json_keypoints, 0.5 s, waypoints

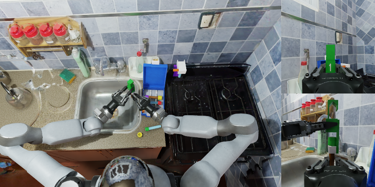R 506 16 130, 70 71 -6, 71 -71 -1, 16. L 509 16 223, 70 -70 15, -71 -71 0, 26. Camera 21 -42 1143, 43 1 -90, -3 -100 -2
{"right": {"points": [421.4, -69.1, 137.2, 493.4, 28.3, 130.1, 518.5, 3.2, 129.7]}, "left": {"points": [424.9, 99.6, 204.8, 492.6, -0.4, 223.2, 525.0, 32.0, 222.9]}}

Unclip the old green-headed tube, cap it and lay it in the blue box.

{"right": {"points": [379.4, -67.8, 136.0, 456.9, 24.1, 128.9, 471.1, 10.0, 128.6]}, "left": {"points": [425.1, 99.9, 204.3, 501.9, 9.0, 222.6, 516.1, 23.1, 222.5]}}
